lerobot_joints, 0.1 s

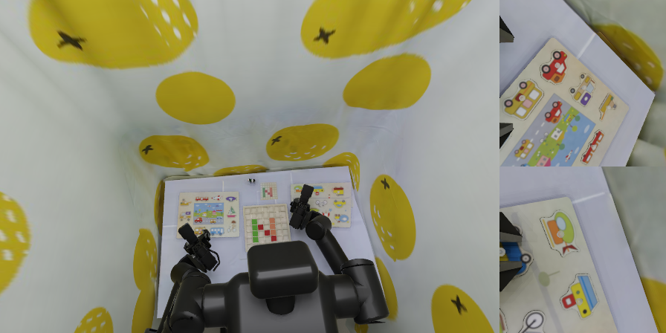R joints 6 -18 19 -114 -66 36 -71, 389 -197 29, 52 -25 -82, -43 -90 0, 20. L joints 43 28 4 -144 72 30 71, 239 306 91, 47 33 -82, 58 -82 0, 79. Camera 51 57 1249, 41 -1 -91, -7 -100 -2
{"right_j1.pos": 5.7, "right_j2.pos": -18.4, "right_j3.pos": 19.1, "right_j4.pos": -113.8, "right_j5.pos": -65.6, "right_j6.pos": 36.1, "right_j7.pos": -71.4, "right_grip.pos": 19, "left_j1.pos": 43.5, "left_j2.pos": 28.0, "left_j3.pos": 4.3, "left_j4.pos": -144.0, "left_j5.pos": 71.8, "left_j6.pos": 30.4, "left_j7.pos": 71.3, "left_grip.pos": 74}

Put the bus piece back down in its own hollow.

{"right_j1.pos": 5.7, "right_j2.pos": -18.6, "right_j3.pos": 18.6, "right_j4.pos": -115.0, "right_j5.pos": -66.6, "right_j6.pos": 36.9, "right_j7.pos": -72.6, "right_grip.pos": 29, "left_j1.pos": 43.5, "left_j2.pos": 28.0, "left_j3.pos": 4.3, "left_j4.pos": -144.0, "left_j5.pos": 71.8, "left_j6.pos": 30.4, "left_j7.pos": 71.3, "left_grip.pos": 75}
